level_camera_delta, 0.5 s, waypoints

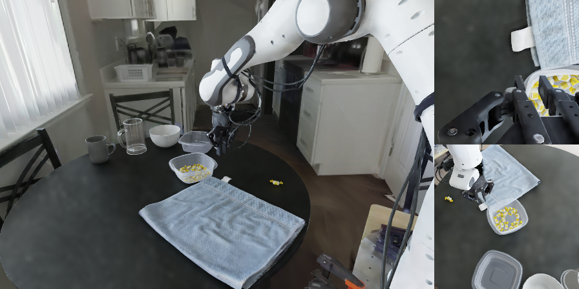R 8 443 948, -3 100 3, -83 -1 -55, 23. Camera 562, -1 40 92, 100 2 0

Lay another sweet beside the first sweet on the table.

R397511536499536500499
